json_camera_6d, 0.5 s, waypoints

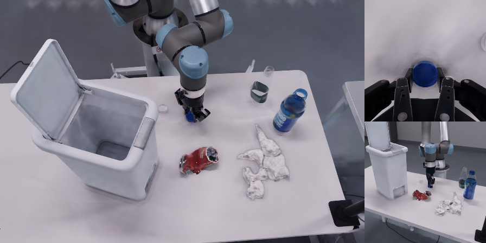R 33 -21 1080, 0 48 88, -71 -62 34, 39. Camera 953, 0 -48 -88
{"arm": {"position": [0.033, -0.021, 1.080], "rotation": [-0.706, 0.624, -0.335, -0.709, -0.620, 0.337], "gripper": 0.039}}

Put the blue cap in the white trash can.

{"arm": {"position": [0.032, -0.023, 1.076], "rotation": [-0.706, 0.624, -0.336, -0.709, -0.620, 0.337], "gripper": 0.000}}
